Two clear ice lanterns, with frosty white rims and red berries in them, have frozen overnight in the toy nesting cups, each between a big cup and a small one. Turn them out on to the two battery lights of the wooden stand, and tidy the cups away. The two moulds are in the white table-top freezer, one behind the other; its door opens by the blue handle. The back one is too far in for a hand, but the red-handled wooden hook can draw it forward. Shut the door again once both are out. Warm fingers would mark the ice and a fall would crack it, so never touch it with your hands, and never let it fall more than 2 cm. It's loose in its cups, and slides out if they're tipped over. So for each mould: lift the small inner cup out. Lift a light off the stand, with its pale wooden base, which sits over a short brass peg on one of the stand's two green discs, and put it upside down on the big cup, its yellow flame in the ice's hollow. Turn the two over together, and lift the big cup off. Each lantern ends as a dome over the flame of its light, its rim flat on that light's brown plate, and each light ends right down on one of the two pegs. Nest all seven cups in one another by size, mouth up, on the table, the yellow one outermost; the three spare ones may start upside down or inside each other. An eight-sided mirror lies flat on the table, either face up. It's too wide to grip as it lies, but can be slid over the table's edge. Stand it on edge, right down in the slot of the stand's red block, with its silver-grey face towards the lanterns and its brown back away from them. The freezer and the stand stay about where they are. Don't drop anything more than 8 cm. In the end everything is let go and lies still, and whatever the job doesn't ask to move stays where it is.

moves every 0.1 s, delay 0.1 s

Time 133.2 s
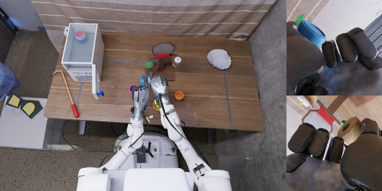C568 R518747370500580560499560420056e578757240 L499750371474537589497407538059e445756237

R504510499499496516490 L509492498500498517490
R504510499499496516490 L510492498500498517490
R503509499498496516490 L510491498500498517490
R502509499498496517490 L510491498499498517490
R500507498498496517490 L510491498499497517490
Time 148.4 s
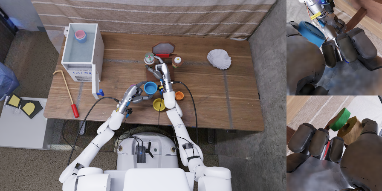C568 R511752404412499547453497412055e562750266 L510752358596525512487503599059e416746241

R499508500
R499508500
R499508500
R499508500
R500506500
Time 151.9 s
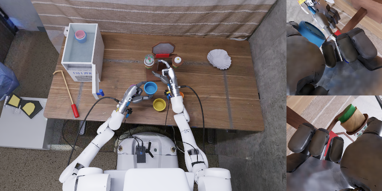C568 R524754396411501545455497411075e571754256 L510752358596525512487503599059e416746241

R516473467497495484505
R519462465497495483505
R515462469497495483500
R510466476497495482506
R507469480497494482505
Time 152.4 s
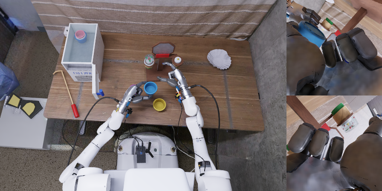C568 R529741381412535533466502406084e584754245 L510752358596525512487503599059e416746241

R503472484497494482505
R501474487498494482500
R497477488498494482505
R494481488497494482500
R489485485497494483500
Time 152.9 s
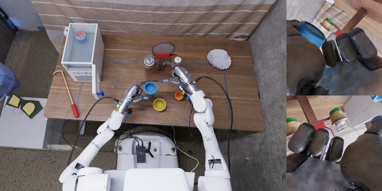C568 R528733374424561521476503403090e595750251 L510752358596525512487503599059e416746241

R487489483497493483500
R485495478496493483500
R486498478497494484500
R487499483498495489500
R490501486499496493500
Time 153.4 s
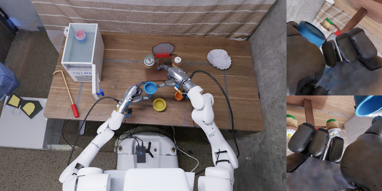C568 R522732365442581509487502401090e603742262 L510752358596525512487503599059e416746241

R493502487499498494500
R494503487499498494500
R494502489499498495500
R496501492499498496500
R496501493499498497500
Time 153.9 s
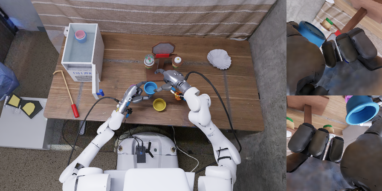C568 R520733360450586505491500400090e605740265 L510752358596525512487503599059e416746241

R497501494500499497500
R497502493500499497500
R497501493e508492506
R498500496e507493505
hold
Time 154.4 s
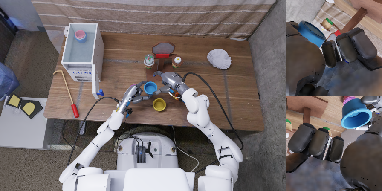C568 R519734357452588504492500400090e606738267 L510752358596525512487503599059e416746241

hold
hold
hold
R494507499500500498500
R488513498
R484515495499500498500
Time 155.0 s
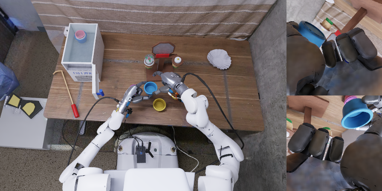C568 R516736357454589505491501400090e606738267 L510752358596525512487503599059e416746241

R489511497
R493510497
R497510499
R498511499
R498508499
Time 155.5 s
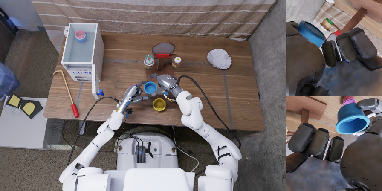C568 R514740357455589505491501400090e604739267 L510752358596525512487503599059e416746241

R498507499
R499508499
R499510499
R499511499
R499507499
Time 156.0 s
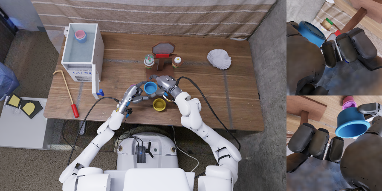C568 R514743357455589505491501400090e604740266 L510752358596525512487503599059e416746241

R499505498
R500502499
R500502499500500500463
R500502499500500500463
R500502499500500500485
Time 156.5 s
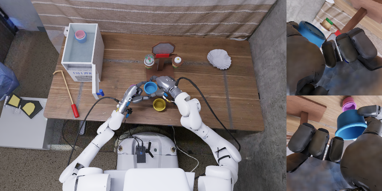C568 R514744357455589505491501400075e604740265 L510752358596525512487503599059e416746241

R500501500500499500485
R500501500500499500485
hold
hold
hold
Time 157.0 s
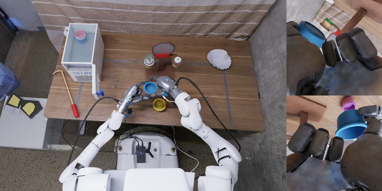C568 R514744357455589505491501400075e604740265 L510752358596525512487503599059e416746241

hold
R500501499500500500523
R500501499500500500523
R500500500500500500514
R499498501
R500498501
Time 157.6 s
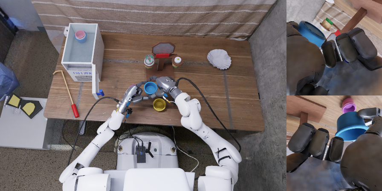C568 R514745357455589505492501400091e604741264 L510752358596525512487503599059e416746241

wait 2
R499501500
R498504500502500500500
R498504499
R499505497
R500502499500500500463
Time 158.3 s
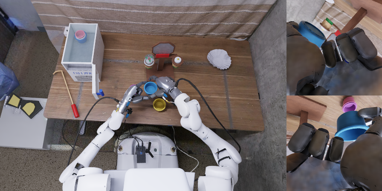C568 R513745357455589506491503400091e604741264 L510752358596525512487503599059e416746241

R500501499500500500463
R501503500499500500485
R501503500499500499485
R501503500499500499485
R501502500
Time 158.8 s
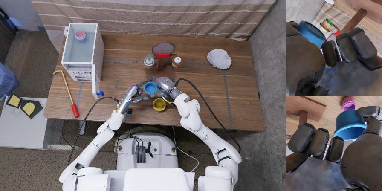C568 R513745357455589506492503400074e604741263 L511752357596526512487503599059e416746241

R501502500
R501502500
R501502500
R501502500
R501502500
R501502500
R501502500
R501502500
R501502500
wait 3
L500499500500500500526
R501502500 L500499500500500500526
L500499500500500500516
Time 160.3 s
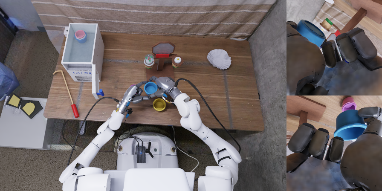C568 R513745357455589506492502400074e604741264 L510752358596526512487503599077e416746241

L502500498
L502500499
L502500499
L502500499
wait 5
R498492498500501501490 L486496498
R497485497 L471493496
R496486498 L471495499
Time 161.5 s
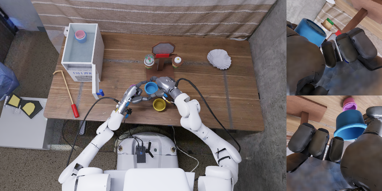C568 R514743357455589506490502401074e604741264 L507749356596524511488503599079e414745239

R491505495501502500490 L471508497499494503500
R486520492501504501490 L471520490496492504500
R481528486499503502490 L470526488495491504500
R483530487499504501490 L470528487494489505500
R484530489500505501490 L470530486494488505500
